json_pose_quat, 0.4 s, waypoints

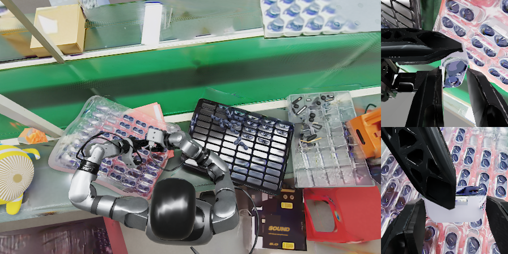R 282 152 161, 8 82 -57, 99 -10 -1, 54. L 276 166 170, 35 -55 -76, 8 83 -56, 23. Camera 42 -28 1139, 30 1 -95, 3 -100 0
{"right": {"position": [0.282, 0.152, 0.161], "rotation": [0.316, -0.658, -0.592, -0.342], "gripper": 0.054}, "left": {"position": [0.276, 0.166, 0.170], "rotation": [0.180, -0.016, 0.939, -0.294], "gripper": 0.023}}

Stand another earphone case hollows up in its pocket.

{"right": {"position": [0.280, 0.136, 0.173], "gripper": 0.070}, "left": {"position": [0.269, 0.178, 0.181], "rotation": [0.178, -0.019, 0.941, -0.289], "gripper": 0.010}}
